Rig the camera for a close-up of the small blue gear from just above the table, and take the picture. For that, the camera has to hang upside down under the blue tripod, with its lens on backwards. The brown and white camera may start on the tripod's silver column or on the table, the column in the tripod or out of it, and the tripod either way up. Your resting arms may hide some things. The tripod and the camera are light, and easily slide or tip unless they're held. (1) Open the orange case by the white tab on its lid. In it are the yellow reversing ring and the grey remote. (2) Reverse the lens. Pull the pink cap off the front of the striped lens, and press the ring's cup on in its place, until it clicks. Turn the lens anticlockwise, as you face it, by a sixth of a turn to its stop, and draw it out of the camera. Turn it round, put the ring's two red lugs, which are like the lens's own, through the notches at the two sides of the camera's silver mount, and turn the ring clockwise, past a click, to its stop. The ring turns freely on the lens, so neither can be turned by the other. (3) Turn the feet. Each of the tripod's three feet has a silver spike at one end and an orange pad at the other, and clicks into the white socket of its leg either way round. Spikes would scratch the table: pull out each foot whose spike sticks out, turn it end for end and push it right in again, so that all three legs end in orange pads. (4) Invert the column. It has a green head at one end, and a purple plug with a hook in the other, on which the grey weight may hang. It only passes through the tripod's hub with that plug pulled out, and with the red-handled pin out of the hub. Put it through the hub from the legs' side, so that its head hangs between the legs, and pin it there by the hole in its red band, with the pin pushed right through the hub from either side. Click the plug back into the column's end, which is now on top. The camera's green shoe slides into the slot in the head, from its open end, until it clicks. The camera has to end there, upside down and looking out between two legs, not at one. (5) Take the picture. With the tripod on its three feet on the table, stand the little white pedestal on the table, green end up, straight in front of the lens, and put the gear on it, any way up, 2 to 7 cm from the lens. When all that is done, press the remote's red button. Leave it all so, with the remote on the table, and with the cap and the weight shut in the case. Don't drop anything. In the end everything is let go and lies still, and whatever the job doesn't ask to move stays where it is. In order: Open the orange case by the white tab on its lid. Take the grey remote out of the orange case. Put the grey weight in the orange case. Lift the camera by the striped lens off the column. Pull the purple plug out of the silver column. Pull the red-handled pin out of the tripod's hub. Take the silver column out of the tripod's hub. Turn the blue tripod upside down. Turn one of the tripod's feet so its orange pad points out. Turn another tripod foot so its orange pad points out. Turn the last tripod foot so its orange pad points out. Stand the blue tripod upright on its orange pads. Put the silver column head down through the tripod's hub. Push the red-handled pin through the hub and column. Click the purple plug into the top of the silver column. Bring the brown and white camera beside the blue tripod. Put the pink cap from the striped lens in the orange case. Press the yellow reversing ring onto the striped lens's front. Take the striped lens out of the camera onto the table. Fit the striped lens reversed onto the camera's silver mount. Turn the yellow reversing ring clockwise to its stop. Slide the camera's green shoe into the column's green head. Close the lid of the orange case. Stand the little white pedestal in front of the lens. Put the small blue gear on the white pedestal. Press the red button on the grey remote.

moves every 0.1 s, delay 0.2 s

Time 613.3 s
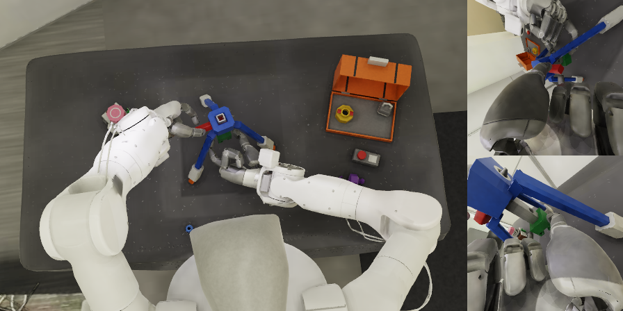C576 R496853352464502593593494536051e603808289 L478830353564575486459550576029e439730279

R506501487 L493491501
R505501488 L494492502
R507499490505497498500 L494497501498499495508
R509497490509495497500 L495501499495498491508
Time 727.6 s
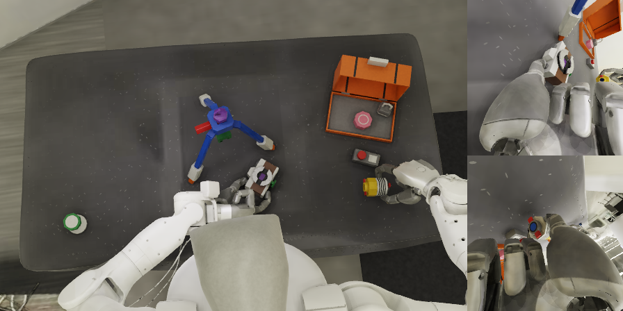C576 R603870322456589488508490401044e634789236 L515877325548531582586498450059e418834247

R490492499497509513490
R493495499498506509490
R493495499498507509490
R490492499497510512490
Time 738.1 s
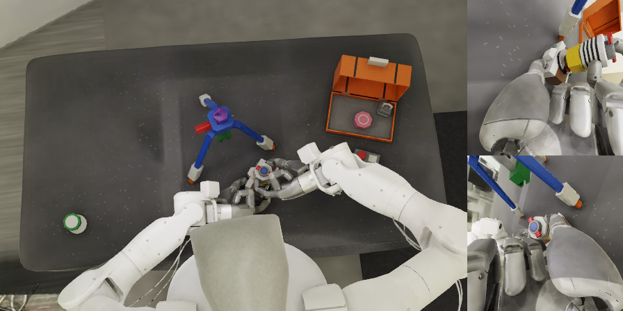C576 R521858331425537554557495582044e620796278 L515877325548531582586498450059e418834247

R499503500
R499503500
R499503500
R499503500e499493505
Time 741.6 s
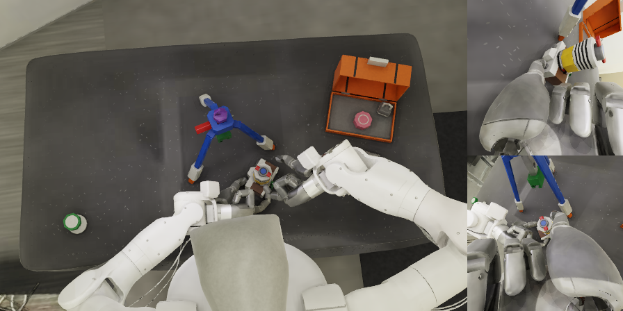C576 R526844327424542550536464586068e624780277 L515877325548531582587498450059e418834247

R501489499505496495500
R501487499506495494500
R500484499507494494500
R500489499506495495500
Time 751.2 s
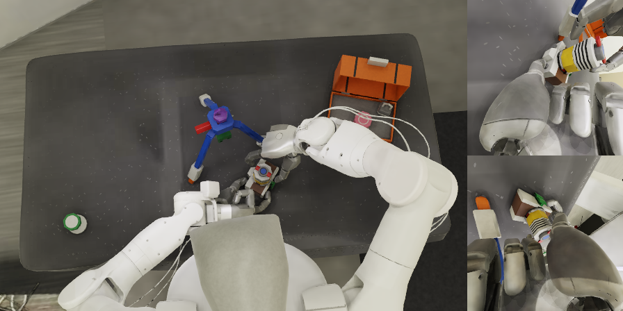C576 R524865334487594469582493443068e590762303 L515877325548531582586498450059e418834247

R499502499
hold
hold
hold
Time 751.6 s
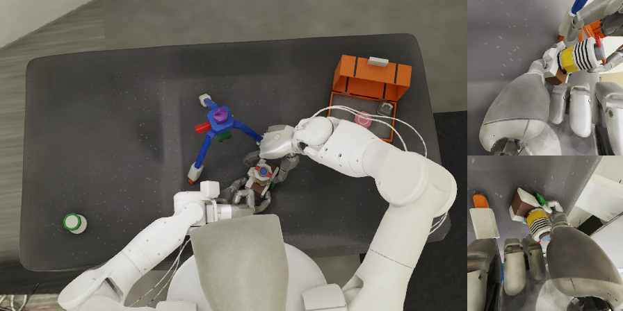C576 R524865333487594469583493445068e590763303 L515877325548531582586498450059e418834247

hold
R500502499
R500504499
R500505499
R500504499500499499500
R500504499
R500504499
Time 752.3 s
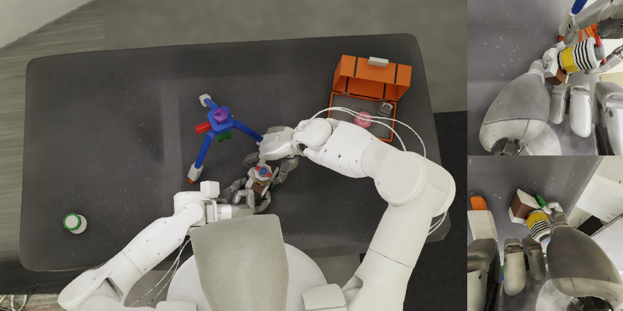C576 R523867333488594469583492445068e590764304 L515877325548531582586498450059e418834247

R500502499e506505499
R500502499e506506498
R500503499
R500503499
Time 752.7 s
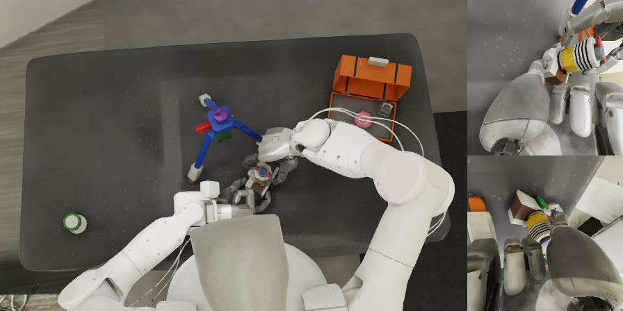C576 R523868332488594468583492446068e590765304 L515877325548531582586498450059e418834247

R500503499
R500504499
R500504499
R500503500
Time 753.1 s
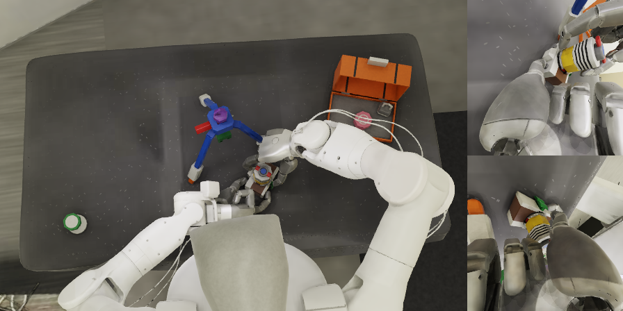C576 R523870332488594468583492445068e591766304 L515877325548531582586498450059e418834247

R500502500
R500501500501499500463
R500501500501500500463
R501501500500500500486e504503499
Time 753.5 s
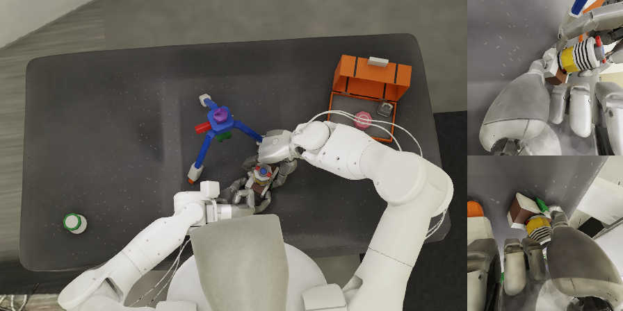C576 R523870332488594469584493446048e591767304 L516877325549531582586498450059e418834247

R502501500500500499490
R502501500500500499490
R502501500500500499490
hold
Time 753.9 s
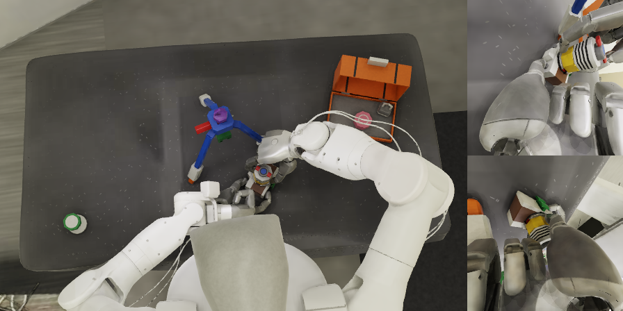C576 R523870332488594469584493446045e592767304 L516877325548531582586498450059e418834247

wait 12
R501501500500507500490
R502501499500513500490
R502501499500516499490
R502501499500516499490
R502501499499516500490
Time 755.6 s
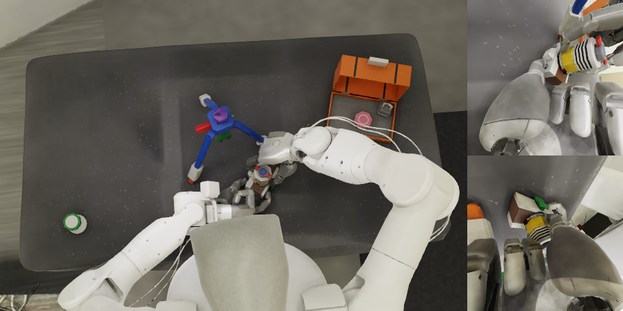C576 R523870331484594472575493434044e594767302 L515877325548531582586498450059e418834247

R502501499499515500490
R502501499500515499490
R502501499500515499490
R502501498500515500490e512504494
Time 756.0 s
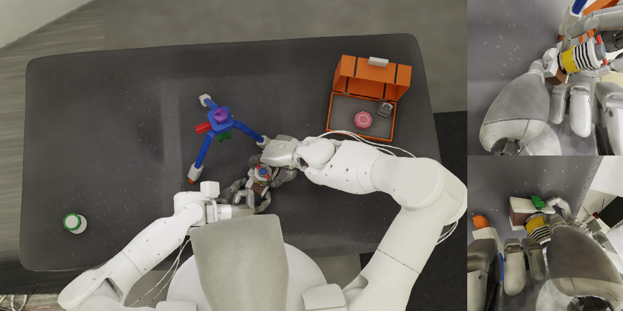C576 R523870331478594476558493419044e599766300 L515877325548531582586498450059e418834247

R501501498500516500490e511505494
R501501498499516500490
R501501498499515500490
R500501498500515500490
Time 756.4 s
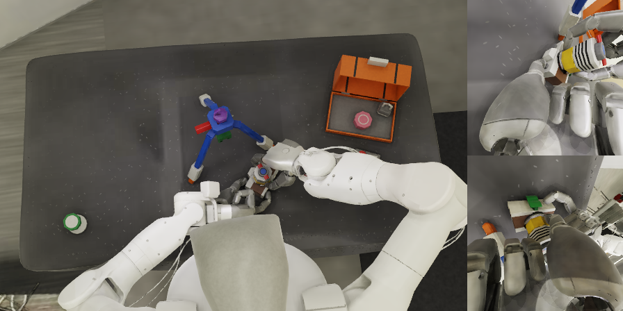C576 R523870331473594482538493408044e602767298 L515877325548531582586498450059e418834247

R500501498500515500490
R500501497499515500490
R500501497499515500490
R500501497499515500490
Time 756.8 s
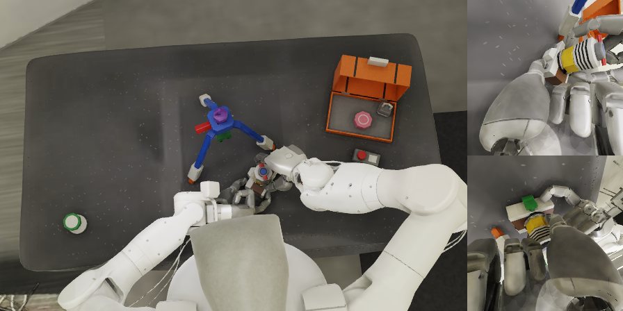C576 R523870330469594488516493402044e603768298 L515877325548531582586498450059e418834247

R500501497499515500490
R499501497499515500490e486496508
R499501497500515500490e465479516
R499501497500508500490
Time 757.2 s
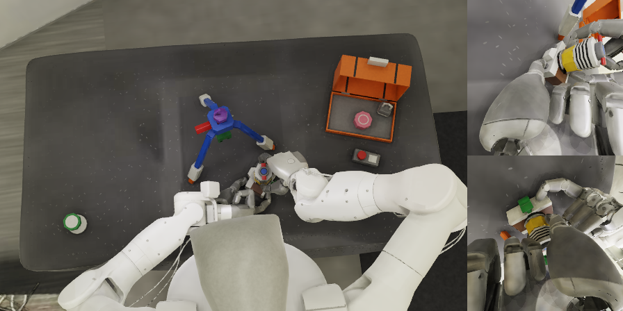C576 R523870330467594495493493401044e601768299 L515877325548531582586498450059e418834247

hold
hold
hold
hold
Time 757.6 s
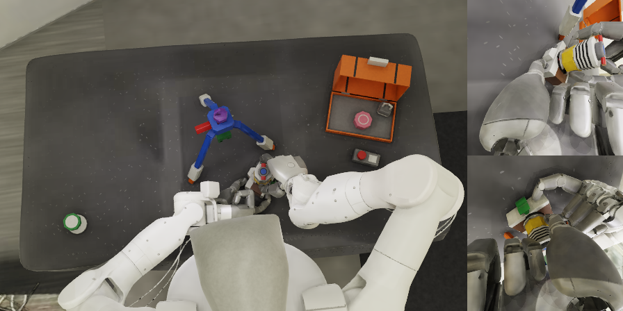C576 R523870329467594498487493401043e594764302 L515877325548532582586498450059e418834247

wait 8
L500499500500500501518
L500499500500500501518
L500500500500500500512
L500503498
L501502498
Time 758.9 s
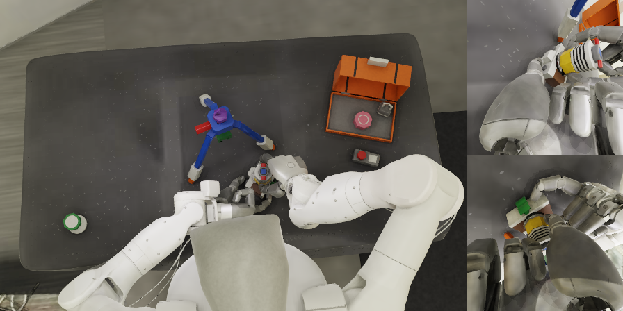C576 R523870329467594498486493401043e594764302 L515877326547531582587499451071e418833247

L501502498
L500502498
L500502498
L500502497
L500502497
L500502498
L500502498
L500502498
L500503498
L500503497
L500501498
L500501498
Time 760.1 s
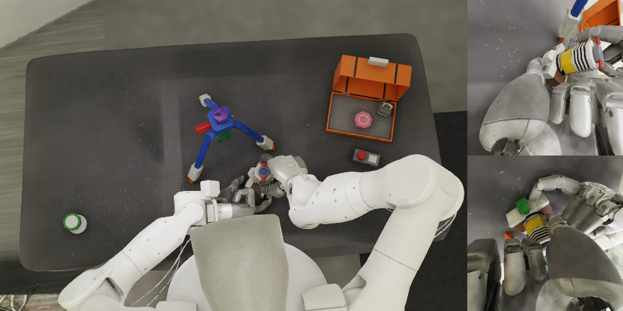C576 R523870329467594498486493401043e594764302 L515877326547531582587498451072e418833247

L500502498
L500502498
L500501498
R500495499 L498500494
R500489499 L495499490
R500485502e493480498 L493498488
R500485502e489477499 L493498489
R498487501497501501490 L493499488
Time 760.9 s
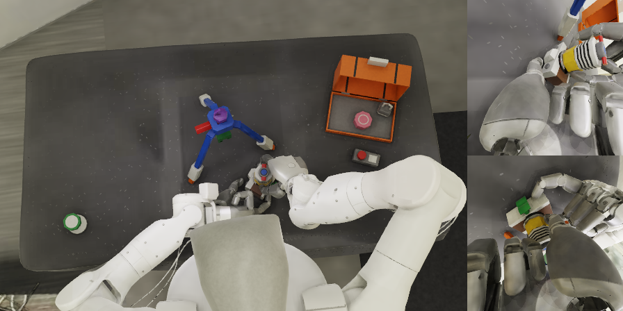C576 R523867329467594497486492401043e595761301 L514875323548531582587498450072e416833245

R499490500494503502490 L493498487
R500490501494503503490 L493498487
R500493501496502503490e494486498 L494499491
R500495501495503503490e491485499 L491499496502502504500
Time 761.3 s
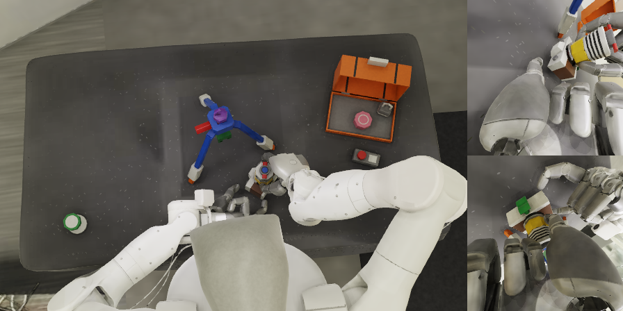C576 R523863328465593491483484403043e594756300 L511874318548531582587498450072e412831242

R499494500493503503490 L488498500505503507500
R500494500491504504490 L487498501507503508500
R500495501493504504490 L489498500506503506500
R501496501493504503490e498493498 L488498500505503506500
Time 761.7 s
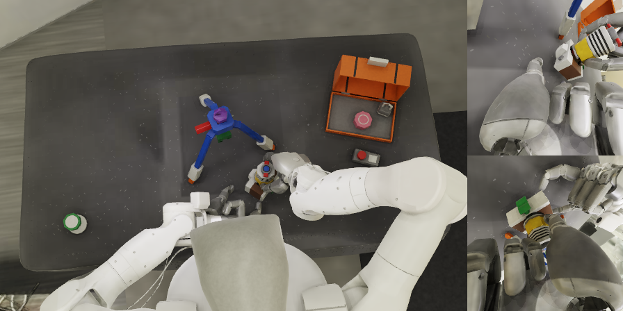C576 R524862327461590482479472406043e594753298 L507872318548529583585508448072e409828241

R501496500492504503490e497491498 L487498500506503507500
R500494500492504504490 L486499501507503508500
R500495500493504503490 L489499501505503507500
R500495501494503503490 L489498500505503507494
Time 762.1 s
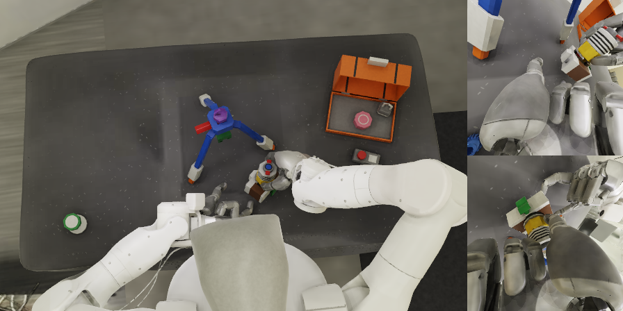C576 R524860327455586474475460412043e596752297 L502871319548526584582521447072e405825241

R500496501492504504490 L487498500506503508494
R501495500491505504490e502497498 L486498501507503508500
R501496500493504503490e499495499 L488499501505503507500
R500496501494503503490 L488499500505503507500
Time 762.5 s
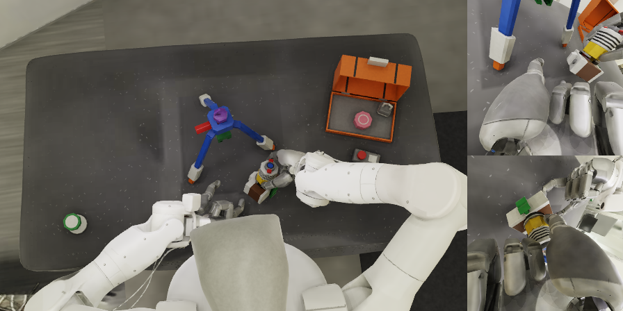C576 R525859326450579466472448419043e599752295 L497870320548523585577535447068e402821240

R500496500492504503490 L487498500506503508500
R500495500491504504490 L486498501506503508500
R501496500493503503490 L488499501505502506500
R501496500493504503490 L489499500505503506500
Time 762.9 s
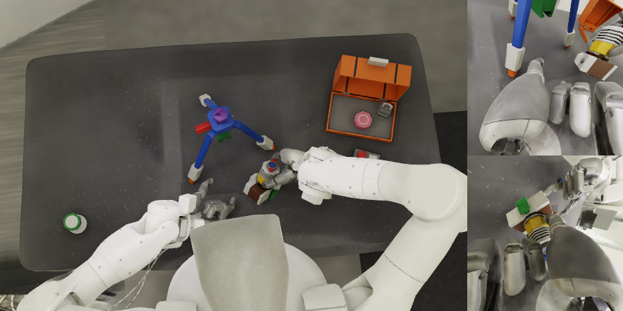C576 R525858326445573460471438428043e600752295 L492868321549520585571547448068e400818240

R501496500492505504490 L488498500506503508500
R501496500492504504490e500499499 L486498501507503508500
R500496500493503503490e497497500 L488499501506503507500
R500496501493504503490 L488499501505502507493
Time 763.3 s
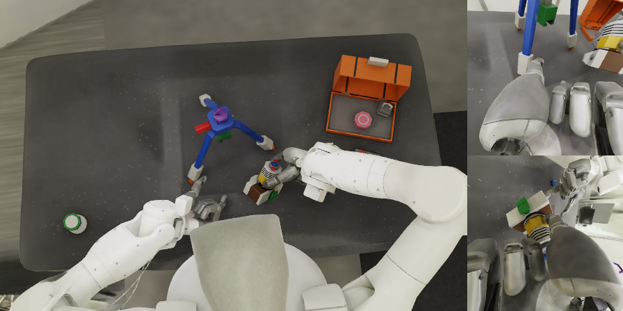C576 R526857325439565455470428438043e602753294 L487867322551517585564558450068e397814239

R501496500492504503490 L487499501506503507493
R501496500491504503490 L486498501506503508500
R500496500493504503490 L488498500505502507500
R501497500493504503490 L488499500505502507500
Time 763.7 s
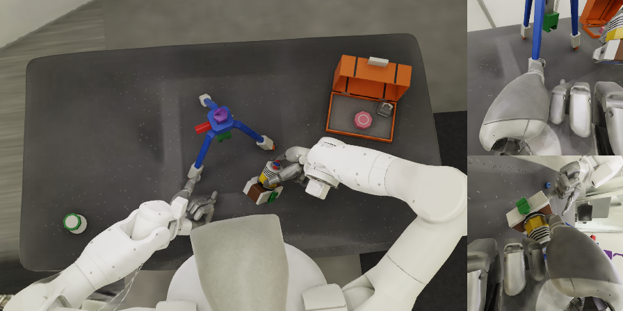C576 R526855324434556450470420449043e602753294 L482865323552514584556569454061e395811238

R501496500492504503490e497498501 L486499501506503507500
R501496500491504504490e496497502 L486498502507503508500
R500496500493504503490 L488499501505502507500
R501497500493504503490 L488499501505502507500
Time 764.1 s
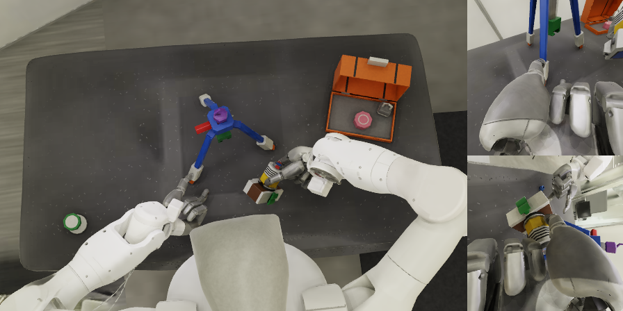C576 R526854324428547448471413461043e602754294 L477864324554511583547578459061e393807237

R501496500492504503490 L487498501506503507500
R501496500491504503490 L486498501506503508500
R500497500493504503490e494497503 L488499501505502507500
R501497500493504503490e493495503 L488499501506502507493
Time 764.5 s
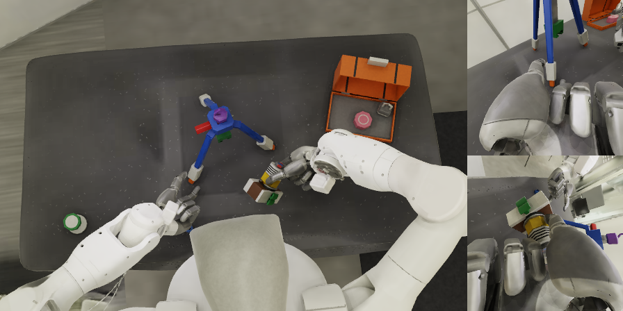C576 R527852323424537447473407474043e602755294 L471863324556509582538586465061e391804236

R501496500492504503490 L486498501506503507493
R501496499491504504490 L485498501506503508500
R501497499493504503490 L488499501505502507500
R501497500493504503490e492496503 L488499501505502507500
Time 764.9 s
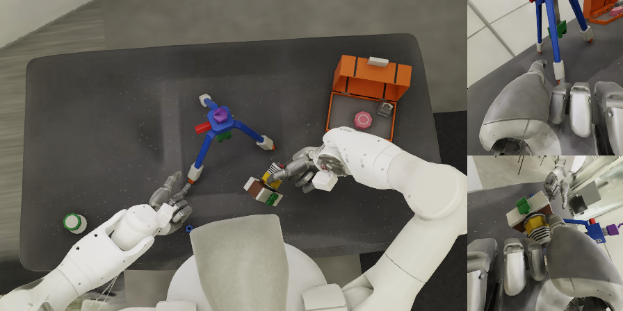C576 R527851322419527448476404487043e601754295 L466861325558507581528592472054e389800235

R501496500492504503490e489495505 L486498502507502507500
R500496500492504503490 L485498502507502508500
R501497500493503503490 L487499501505502507500
R501497500492504503490 L488499501505502507500
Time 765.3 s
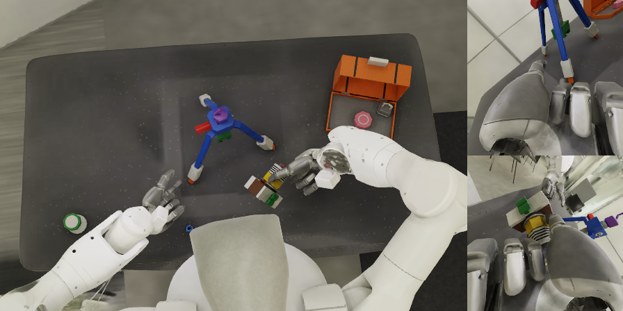C576 R528850322415517450480402500043e599754296 L461860326560505580518597481054e388797233

R501496500491505503490e490497505 L486499501506502507500
R501497499491504504490e487495506 L485498501507502508500
R500497500494503503490 L487499501505502507500
R500498500494504502490 L488499501505502507494
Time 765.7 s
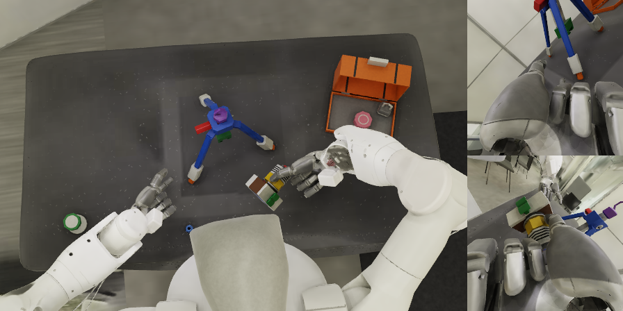C576 R528849322412507453485402514043e597755297 L456858327562504578507599490054e387794232

R499498501493506502490e491498504 L486498502506502508494
R499499501492506503490e487498506 L485498502506502508500
R499499501494504502490 L487499501505502506500
R498501502494506501490 L487499501506502506500
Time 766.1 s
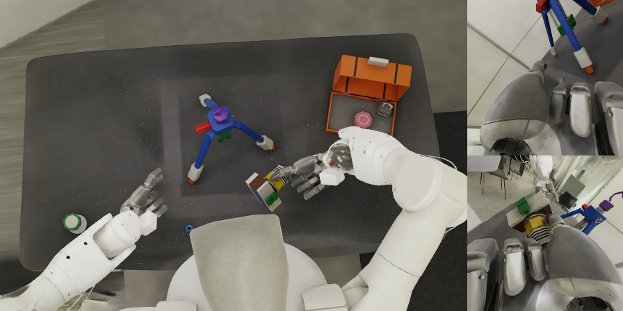C576 R528848321408499460490404525043e595755299 L451857328565503576497600498048e387791231

R496501503494508502490 L486498502507502508500
R496502503494508502490e490499504 L485498502506502508500
R497502503495507501490e486496505 L487499501505502507500
R495502503496507500490 L487499501505502507495
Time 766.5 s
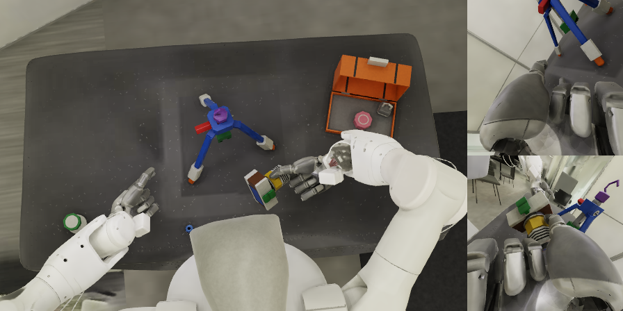C576 R527849322405493470496406535043e593755300 L446856329567502574488599508048e386789229

R495502504496509501490 L486498502506502508495
R495503504495509501490 L485498502507502508500
R496503503496508501490e493500503 L487498501506502506500
R495503503496508501490e492499503 L487499501505502507500
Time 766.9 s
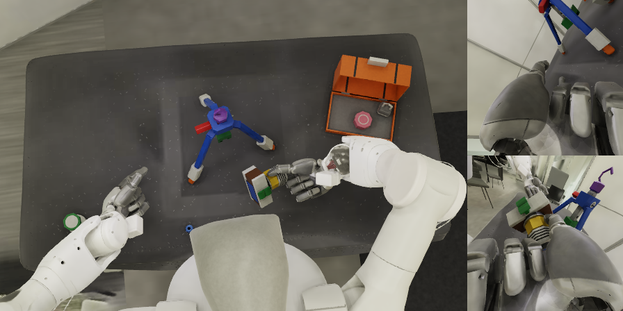C576 R525850323402491482501409541043e590755301 L441854330570502572478596518043e386787228

R494503504495508500490 L486499502506502508500
R495503504494509500490 L485498502507502508500
R496502503495508501490 L487498501506502506500
R496502503496507501490 L487499501505502506500
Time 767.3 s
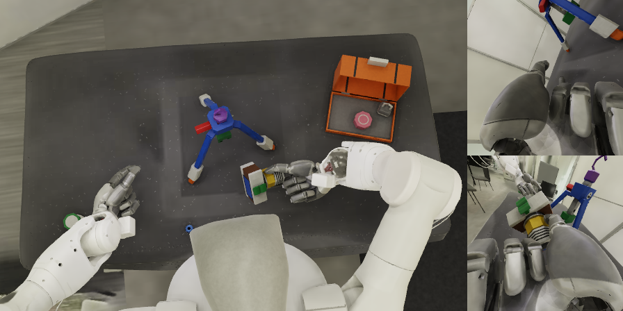C576 R523851325401489495507412548043e589756302 L436853331572503569470591528043e386786228

R495503504495508501490 L486499502506502508500
R495503504495509501490 L485498502507502508500
R496503503496508501490 L488498502505501506500
R495503504495509501490 L488498502506501506494
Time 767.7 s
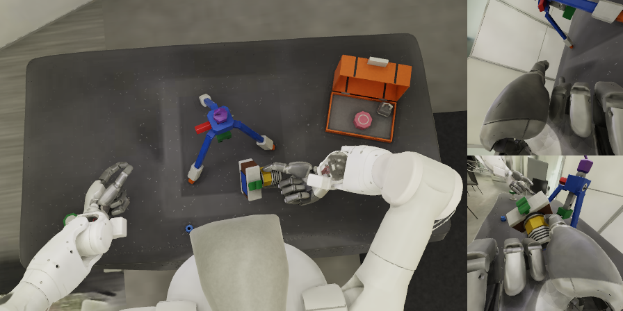C576 R521853326401488507514416553043e590758302 L430852331574503567462585537043e385785227

R494503504494510501490 L486497502508502507494
R494503504494510501490 L485497502508502507500
R497502503497507500490 L490499501505501505500
R495504504495509500490 L493497503508500503500
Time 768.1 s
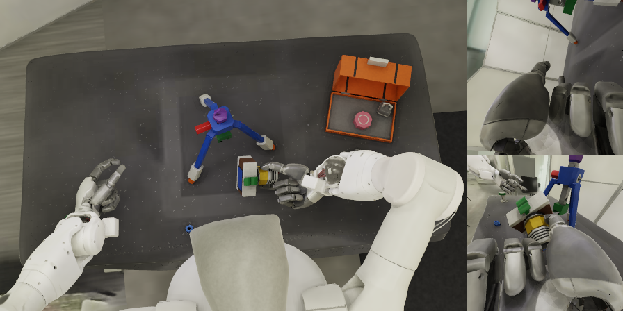C576 R519854327403488522523421557043e591759302 L425850333576503565456577547037e385785227

R492505506491514501490 L492493505513501501500
R491506506490516502490 L496492506516500498500
R492506506491517502490 L500492507516499495500
R491506506491517501490 L503493509514500498500
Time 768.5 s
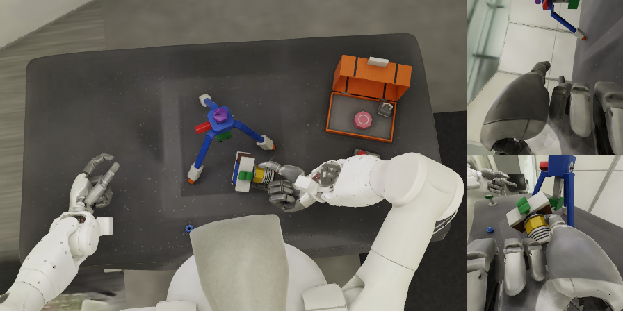C576 R516856329409490541535428560043e592762302 L423847335576492565456567560037e386788228

R491506506490516501490 L503494510513501503500
R491506506490515502490e508513499 L503496512511501509500
R491506505491516502490e508515499 L503498513509501513500
R495503503494510501490 L501499508505501508500
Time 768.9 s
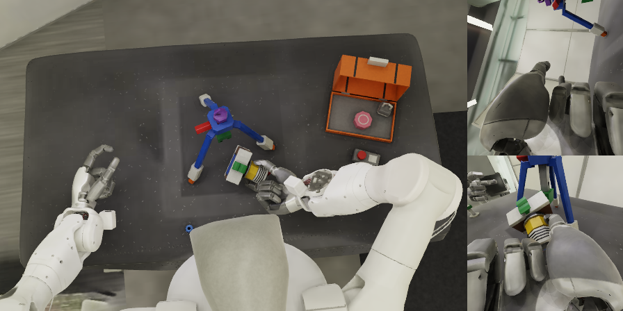C576 R513859332422496562551437559043e593766302 L424845339578482561455553572037e387795232

R495503503494509501490 L501499508504501509500
R493504506492513501490 L502499511506501515500
R494503503495509501490 L501500509504501511500
R494503503495509501490 L501500509504501510500
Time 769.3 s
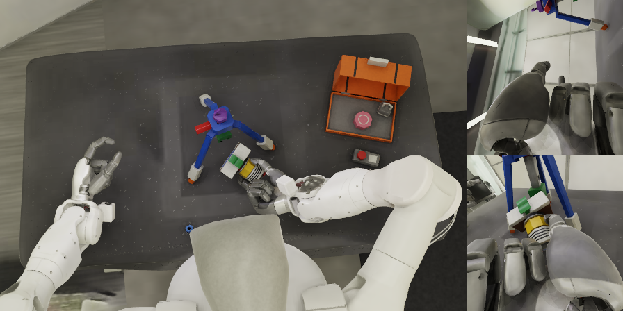C576 R510861334435502576562445555043e595770303 L425844343581491558449538578037e388797234

R493505505492513501490 L502500512506501515500
R494503503494509501490 L501500509504501511500
R494503503494509501490e507517497 L501500509504501510500e503509500
R492505505492514501490e509524496 L502500511506501514500e504511501
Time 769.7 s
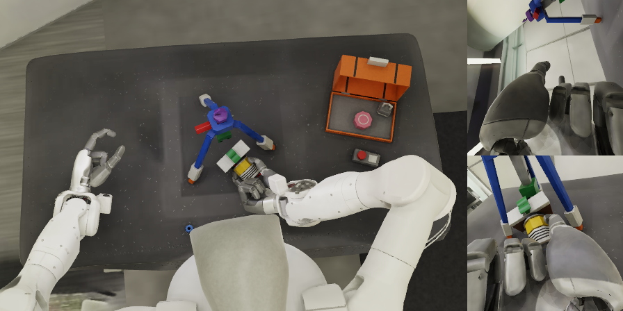C576 R508863335446509584571450550043e594774303 L426843347583500556446524581037e389799236

R496504503494510501490 L501502507503500510500
R495503503495509501490 L501500509504501510500
R493504506492514501490 L501499512506501515500
R493503503495509501490e506524495 L501499509504501510500
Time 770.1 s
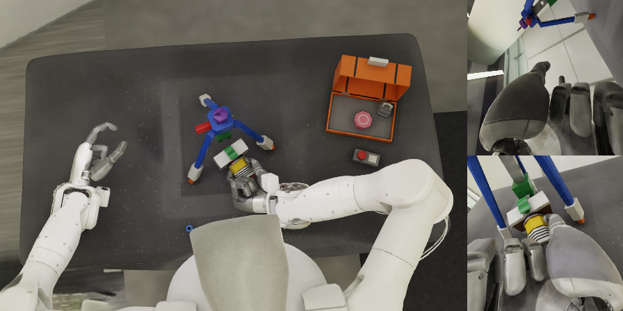C576 R506864337461517591579455542043e596781302 L427843351583511554445510583037e390802238

R493503503495508501490e508528493 L502499509504501510500
R496506505492513501490 L505500511506501514500
R494503504494510501490 L503499509505500510500e504508503
R497501501498503501490e504516495 L506500506503501506500e504509501
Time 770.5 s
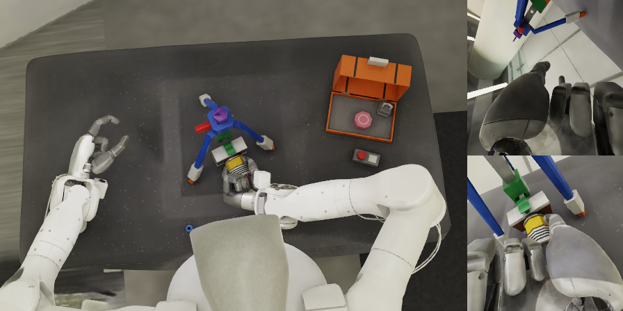C576 R503866339477526594586461532043e596789301 L428843355582522554447493584037e391803241

Re509517491 L510504505502501506500
L512502506503500506500
L512502506503500506500
Re505512493 L509501505503501505500
